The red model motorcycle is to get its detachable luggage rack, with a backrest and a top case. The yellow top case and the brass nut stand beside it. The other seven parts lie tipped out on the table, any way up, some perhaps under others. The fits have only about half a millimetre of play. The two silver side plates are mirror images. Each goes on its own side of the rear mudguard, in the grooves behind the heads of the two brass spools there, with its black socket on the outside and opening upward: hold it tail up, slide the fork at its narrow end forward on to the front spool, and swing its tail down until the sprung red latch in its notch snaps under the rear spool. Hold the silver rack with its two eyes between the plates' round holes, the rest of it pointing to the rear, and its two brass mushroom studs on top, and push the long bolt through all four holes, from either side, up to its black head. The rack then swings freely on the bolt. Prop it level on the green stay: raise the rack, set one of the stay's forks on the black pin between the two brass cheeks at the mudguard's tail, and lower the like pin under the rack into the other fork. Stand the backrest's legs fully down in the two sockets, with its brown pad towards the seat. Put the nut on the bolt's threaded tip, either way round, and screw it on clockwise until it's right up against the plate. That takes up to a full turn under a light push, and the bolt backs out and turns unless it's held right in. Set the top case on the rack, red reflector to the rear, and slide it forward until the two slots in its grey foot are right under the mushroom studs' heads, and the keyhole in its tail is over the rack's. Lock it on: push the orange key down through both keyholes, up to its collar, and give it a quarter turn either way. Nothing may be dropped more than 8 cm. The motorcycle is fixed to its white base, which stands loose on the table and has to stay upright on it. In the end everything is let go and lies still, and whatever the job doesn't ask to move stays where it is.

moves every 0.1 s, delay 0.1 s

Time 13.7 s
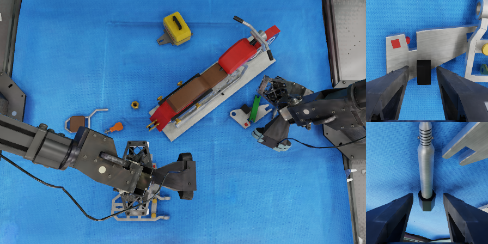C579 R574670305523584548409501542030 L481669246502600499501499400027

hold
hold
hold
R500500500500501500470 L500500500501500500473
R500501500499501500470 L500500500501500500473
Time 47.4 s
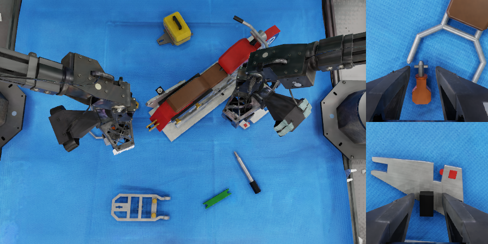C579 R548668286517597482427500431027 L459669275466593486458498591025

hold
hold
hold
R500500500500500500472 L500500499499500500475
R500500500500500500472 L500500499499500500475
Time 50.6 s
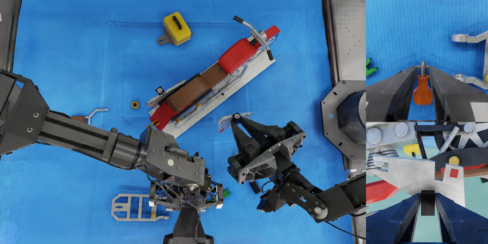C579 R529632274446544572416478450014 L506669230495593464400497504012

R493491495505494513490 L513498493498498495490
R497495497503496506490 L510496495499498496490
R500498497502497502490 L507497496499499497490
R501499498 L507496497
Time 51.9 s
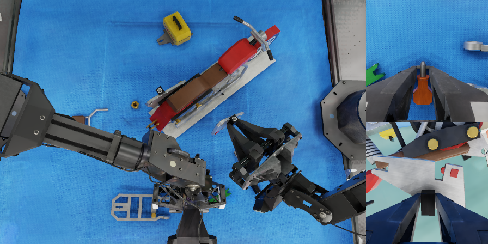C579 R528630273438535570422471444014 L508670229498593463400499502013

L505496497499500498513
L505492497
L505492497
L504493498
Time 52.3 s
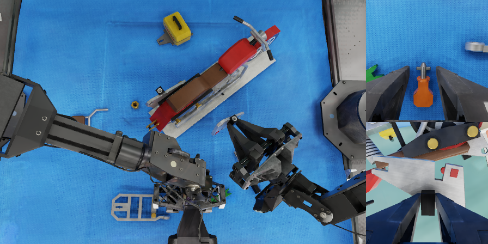C579 R528630273437535570422471444014 L509670229499593463400499502026

L503494499
L502495499
L502496500
L501486504
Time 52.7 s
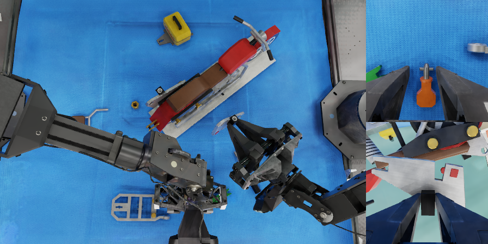C579 R528630273437535570422471445014 L509670229499593462400500502026

L501476509
L495464506
L490459503500500500500
L487465501
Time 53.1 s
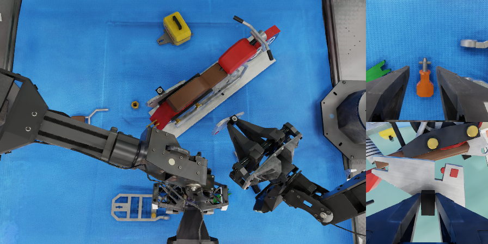C579 R528630273437535570422471445014 L508660229500592462400501503026

L481470494500500503500
L478471487500500503500
L475469483499499503500
L480478487
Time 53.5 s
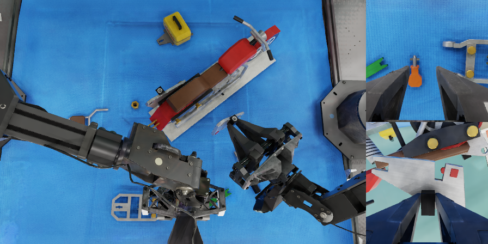C579 R528630273437535570422471445014 L503649226498592461400500503026

L487476491499498502500
L492470494498496502500
L494461493497494501500
L497467494497496499500
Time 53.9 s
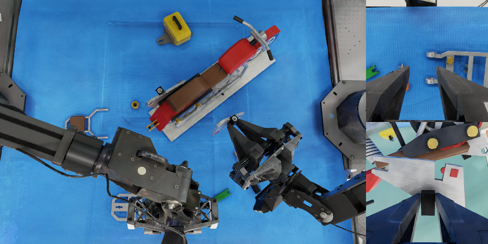C579 R528630273437535570422471445014 L499640223498591459400498499026

R492499498501501501490 L499467498497497497500
R483498497 L500464502497497496500
R481498498502501502490 L502465504498496495500
R472497497502500503490 L502471505498497496500
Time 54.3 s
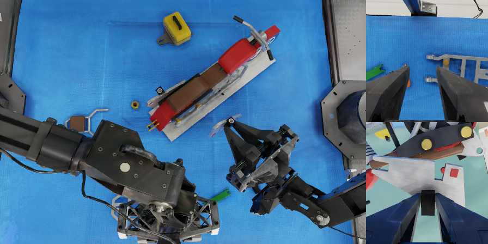C579 R524630272437533570422470444014 L499629222503590456400502497026

R465496495503500504490 L502479506499497496500
R462495495503500504490 L502484507499497497500
R466497499503500504490 L502490506499498498500
R472499502502500503490 L502496506
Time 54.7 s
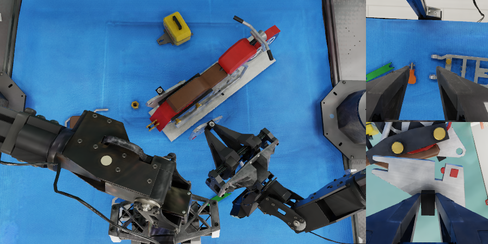C579 R514629270435528571424469443014 L499623222507589455400506496026

R476499503 L502499504
R480499503501500502490 L501499504
R483499503 L501499504
R487499502 L501500503
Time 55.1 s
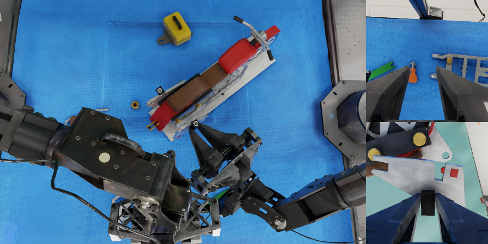C579 R507629270434526571425468442014 L499622223507589455400506496026

R490500505 L501501502
R491500506501500501490
R492501508
R491501508
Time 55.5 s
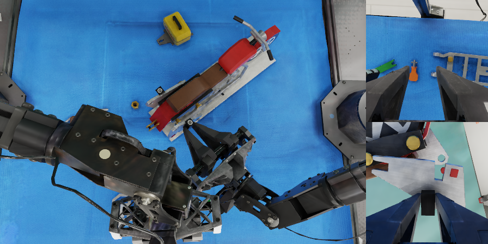C579 R505630271434525570426469441014 L500622223508589455400506495026

R493500507499501501490
R494500505
R496499503
R496499502
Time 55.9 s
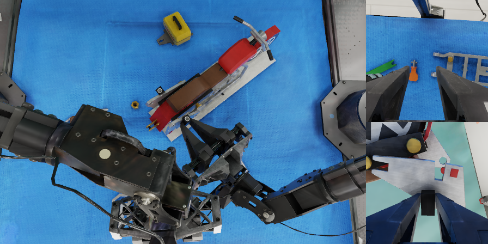C579 R504630273434526571425468442014 L500622223508589454400506495026

R496498502
R496498502
R497498502
hold
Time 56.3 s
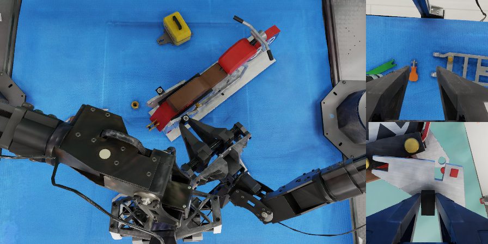C579 R504630273434525571425468442014 L500622223508589454400506495026

hold
hold
hold
R500501503501499501490
R500501506
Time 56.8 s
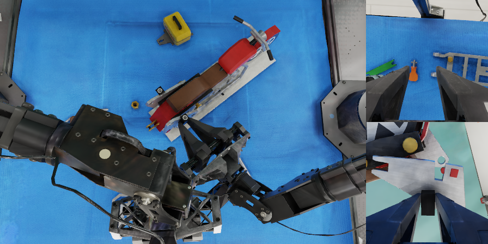C579 R503629273434525571426467442014 L500622223508589454400506495026

R501502509502498501490
R503503509
R503503506
R504501502
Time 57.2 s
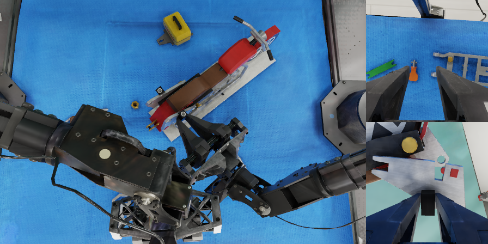C579 R502630275432523570427467440014 L500622223508589454400506495026

R504501502
R503501502
R503501502
R502500501
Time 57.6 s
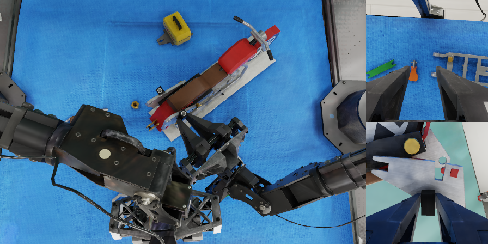C579 R503630275432523570427467440014 L500622223508589454400506495026

R502499501
R501498500
hold
hold
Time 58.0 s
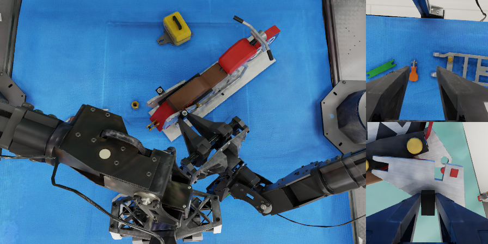C579 R503630276432523570427467440014 L500622223508589454400506495026

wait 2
R502501502
R504503503
R504503503
R504503504
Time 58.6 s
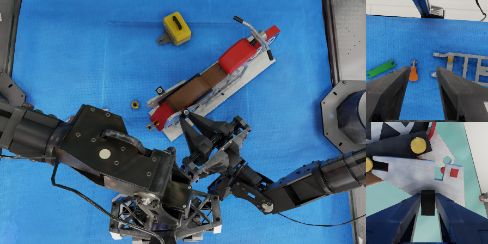C579 R504630276432523570427467440014 L500622223508589454400506495026

R505504505
R503504504
R505505505
R505505505
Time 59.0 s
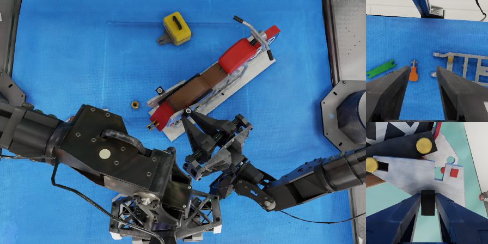C579 R505631277432523570427467440014 L500622223508589454400506495026

R504504504
R504504504
R504504504
R504503504
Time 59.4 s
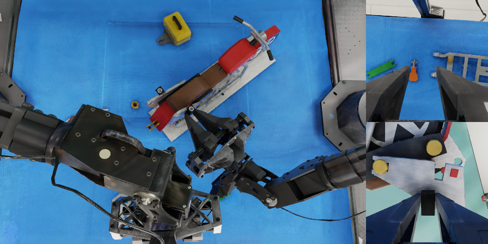C579 R507632279432523570427467440014 L500622223508589454400506495026

R502502502
R501502502
R501502502
R501501502
R501501502
R501501502
R501502502
R501502502
R501502502
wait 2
R498503499503501497490
R496505498505500494490
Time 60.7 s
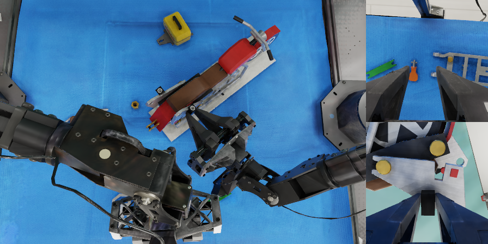C579 R507632279432523569427468439014 L500622223508589454400506495026

R497505499504501494490
R497505497504501494490
R497505494505500493490
R498505495504500494490
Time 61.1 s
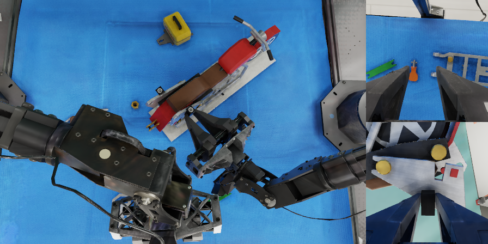C579 R506633278433523571426477437014 L500622223508589454400506495026

R496505494505500492490
R496507494508500488490
R497506494507500490490
R496508493509499489490
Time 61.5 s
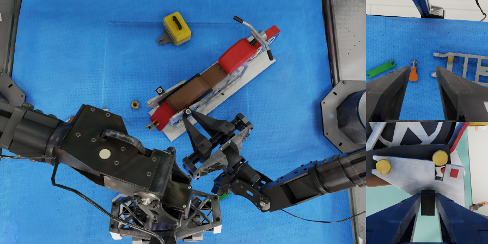C579 R505635278436525573424489437014 L500622223508589454400506495026

R496509493510500487490
R497508494508500489490
R498508494508500490490
R497509494509500488490
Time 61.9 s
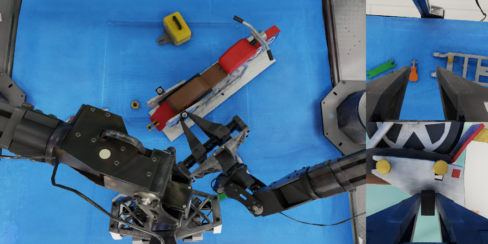C579 R505637277439525575423505436014 L500622223508589454400506495026

R498508496509500488490
R499506500508501490490
R499504499504500494490
R500502499502500497490
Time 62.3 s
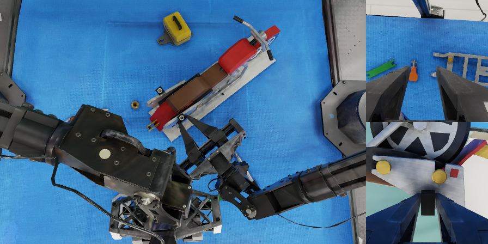C579 R504638277442525577425518437014 L500622223508589454400506495026

R500502499
R500502500
R500502500
R500502499
R500502499
R500502500
R500502500
R500502499502500498514 L496507502502491504500
R500502499502500498512 L492513503504482508500
R500503499501501498510 L488520506506473510500
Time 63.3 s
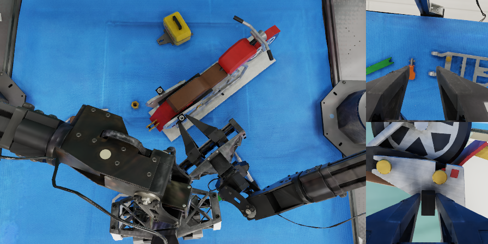C579 R505639277443525578424520438024 L499625225508590457401500483026

R498501498 L486520506508470510500
R503497488 L484520506508469509500
R509493480 L485520508508468507500
R522495467496499500500 L485520509508467506500
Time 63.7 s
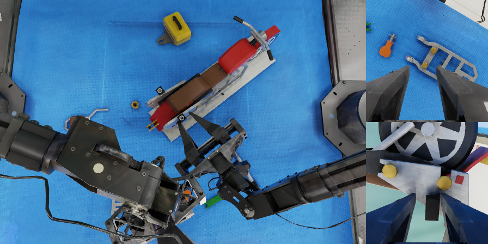C579 R506639277444526579424522439025 L495633227509594468414491449026

R531496457492500499500 L486521510508467505500
R540505454484502495500 L486522509508467504495
R546514456479504492500 L485522509508467503495
R548520457475505490500 L485523510508467502500
